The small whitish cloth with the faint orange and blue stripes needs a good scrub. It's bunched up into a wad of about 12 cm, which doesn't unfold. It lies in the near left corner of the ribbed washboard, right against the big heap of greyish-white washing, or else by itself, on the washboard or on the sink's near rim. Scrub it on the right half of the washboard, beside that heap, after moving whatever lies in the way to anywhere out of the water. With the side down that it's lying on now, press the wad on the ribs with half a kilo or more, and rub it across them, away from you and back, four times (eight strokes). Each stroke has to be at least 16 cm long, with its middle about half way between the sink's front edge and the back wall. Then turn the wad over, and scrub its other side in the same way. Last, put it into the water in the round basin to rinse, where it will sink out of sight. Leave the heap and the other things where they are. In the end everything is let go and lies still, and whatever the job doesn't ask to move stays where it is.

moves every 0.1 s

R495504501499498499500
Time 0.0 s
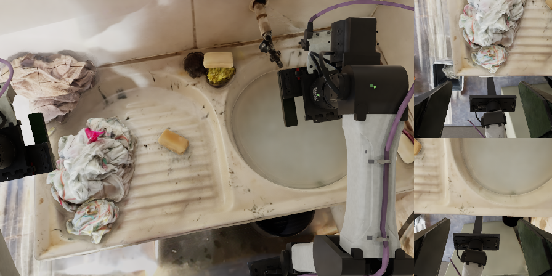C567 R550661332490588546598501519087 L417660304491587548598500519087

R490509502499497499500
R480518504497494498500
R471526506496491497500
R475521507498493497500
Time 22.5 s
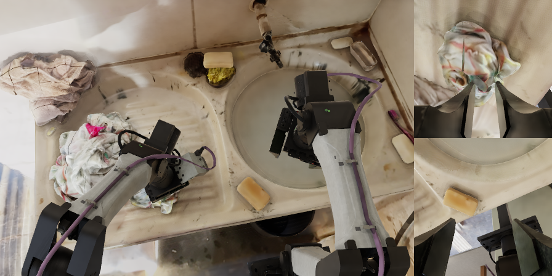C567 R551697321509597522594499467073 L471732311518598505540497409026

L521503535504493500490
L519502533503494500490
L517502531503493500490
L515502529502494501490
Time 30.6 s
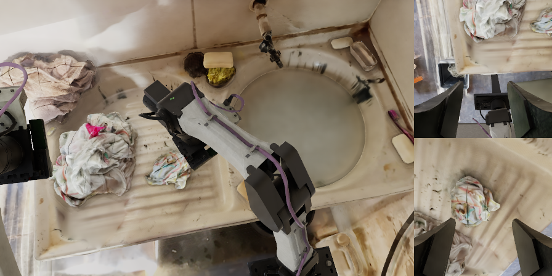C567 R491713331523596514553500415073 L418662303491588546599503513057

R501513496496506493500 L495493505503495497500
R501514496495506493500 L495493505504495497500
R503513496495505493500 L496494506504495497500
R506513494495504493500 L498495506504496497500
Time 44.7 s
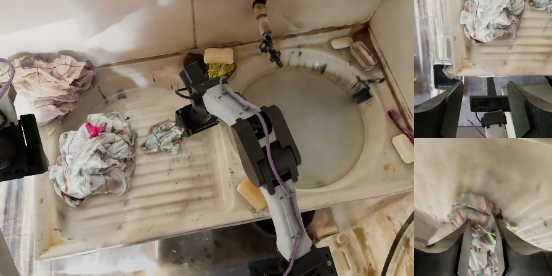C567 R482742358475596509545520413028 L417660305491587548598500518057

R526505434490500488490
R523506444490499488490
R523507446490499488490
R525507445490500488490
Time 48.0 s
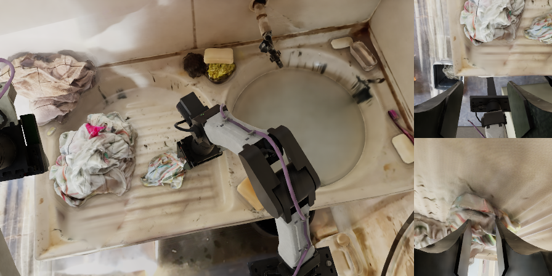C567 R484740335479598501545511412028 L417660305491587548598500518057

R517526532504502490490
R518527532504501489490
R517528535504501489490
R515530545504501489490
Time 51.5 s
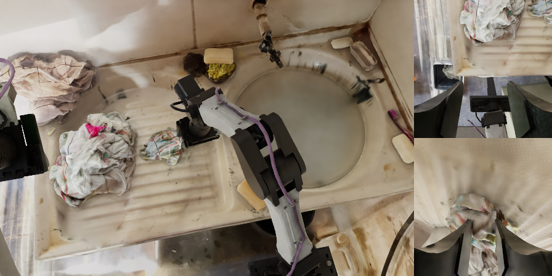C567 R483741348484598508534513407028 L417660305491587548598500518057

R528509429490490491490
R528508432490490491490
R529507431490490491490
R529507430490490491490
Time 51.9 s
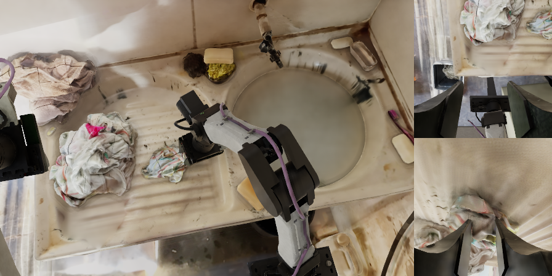C567 R486740335482598505539512409028 L417660305491587548598500518057

R529506432491491491490
R524510460493494490490
R518514490496498489490
R516519509498501488490
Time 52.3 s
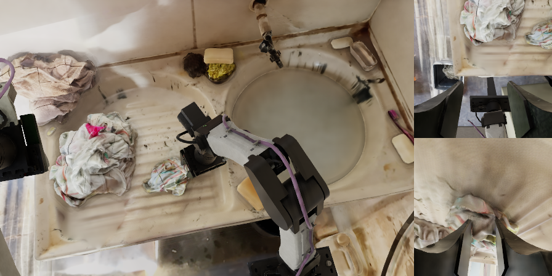C567 R487739328482598503543510410028 L417660305491587548598500518057

R513521523499503488490
R512523533501504488490
R513525539502506488490
R515526541502506487490
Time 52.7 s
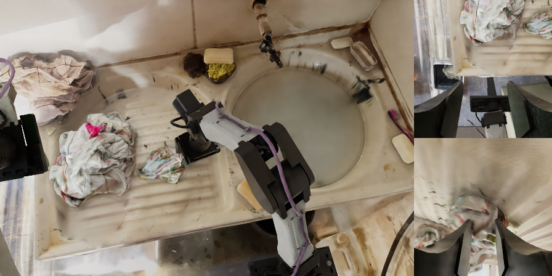C567 R483740337482598503542510410028 L417660305491587548598500518057

R516526542502507486490
R516527541502507485490
R517528541501507484490
R518529540501508484490
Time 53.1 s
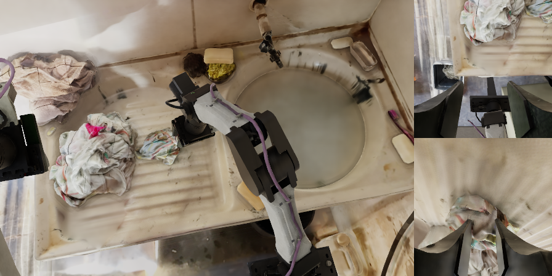C567 R480742352483598505537511408028 L417660305491587548598500518057

R518530539501508484490
R521529527501507485490
R522529521500507485490
R523529518500507485490
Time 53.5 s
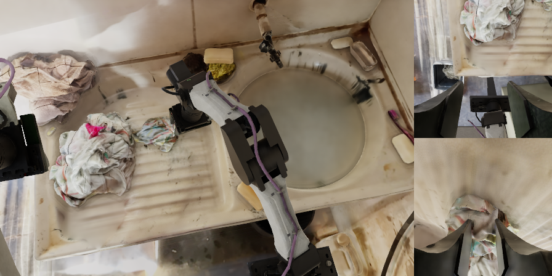C567 R478743361485599506536512407028 L417660305491587548598500518057

R522529521500507485490
R523530520500507485490
R525530516500507485490
R526530510499507485490
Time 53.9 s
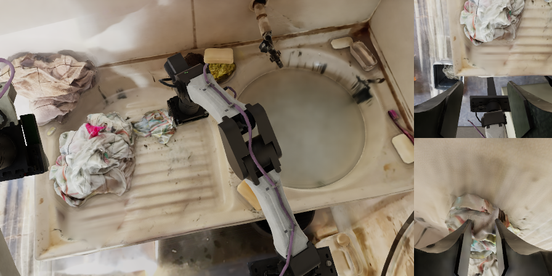C567 R476744367485599508534513407028 L417660305491587548598500518057

R527530508499506485490
R527530509499506485490
R527530510499506485490
R528530509499506485490
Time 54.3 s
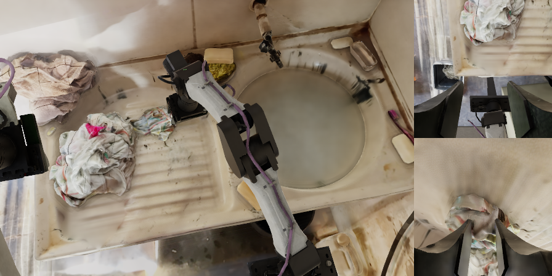C567 R475744370486599508533513406028 L417660305491587548598500518057

R528530506499506485490
R529530503499506485490
R529529502499505485490
R529529502499505486490
R529529502499505486490
R529529502499505486490
R529529502499505486490
R529529502499505486490
R530524488497503486490
R531520473495502487490
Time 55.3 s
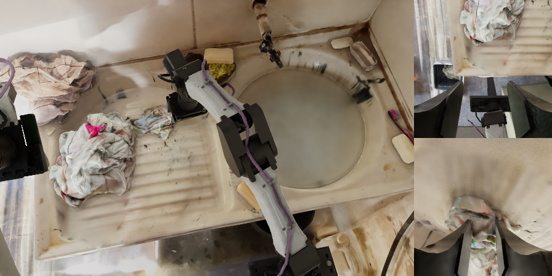C567 R475744371486599509532513406028 L417660305491587548598500518057

R532516461494500488490
R534512450492498488490
R535510441491497488490
R533510437490495489490
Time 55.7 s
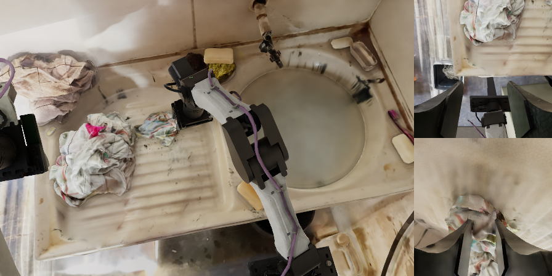C567 R480743363486598510531514406028 L417660305491587548598500518057

R531508432490493490490
R527508429489491491490
R525509429489491491490
R525507430490490492490
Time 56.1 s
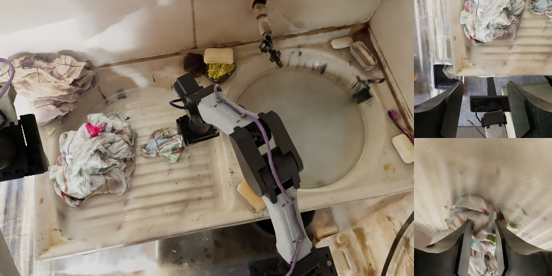C567 R484742350486599508534512407028 L417660305491587548598500518057

R525506429490490493490
R526505429490490493490
R526505428490490493490
R526504429490491493490
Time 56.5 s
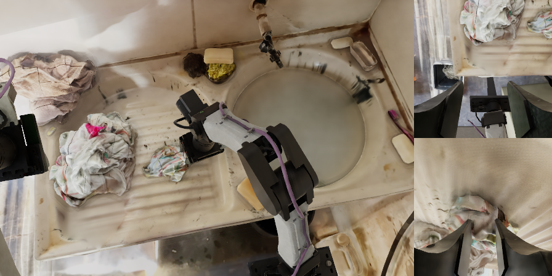C567 R487740336485599506540512409028 L417660305491587548598500518057

R526504429490491493490
R521508458493495492490
R516512488496498492490
R513517509498501491490
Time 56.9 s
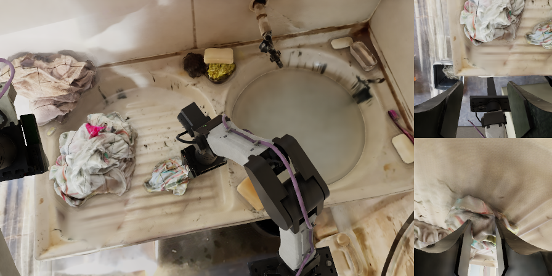C567 R488739328484599504543510410028 L417660305491587548598500518057

R510519522498503490490
R507521534500504490490
R509523539501505490490
R511524540501506489490
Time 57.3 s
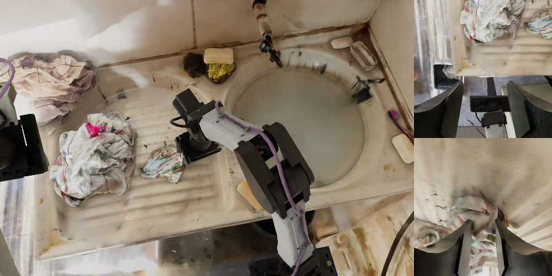C567 R484741339484599504541510409028 L417660305491587548598500518057

R513525540501507488490
R513525539501507487490
R515527540501507486490
R516528540501508485490
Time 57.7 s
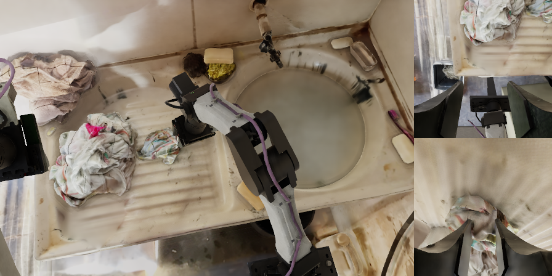C567 R480742352485599506538512408028 L417660305491587548598500518057

R516529540500508486490
R515530540500508486490
R516531540500509485490
R517532538499509485490
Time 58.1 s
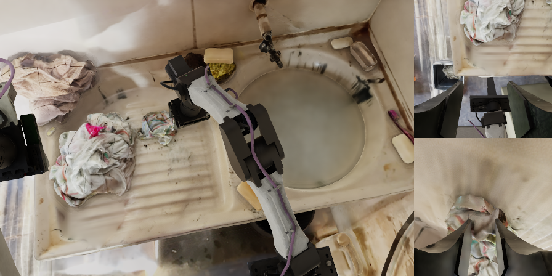C567 R477744368486599509534514407028 L417660305491587548598500518057

R522526508496506486490
R528520478493503487490
R532516456491501487490
R534511445491498488490
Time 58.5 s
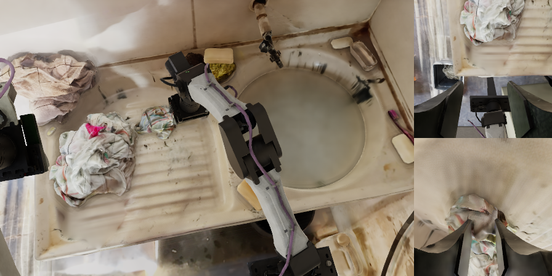C567 R476744370485598511531516406028 L417660305491587548598500518057

R535510438490496488490
R531509436490495489490
R528508434490493490490
R527509431489492491490
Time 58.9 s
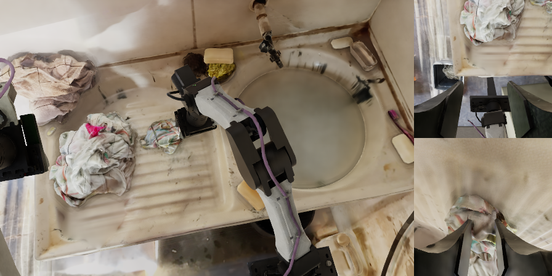C567 R482743356486599509532513406028 L417660305491587548598500518057

R526508430490491492490
R526506430490491493490
R525506429490490493490
R524506433490491493490
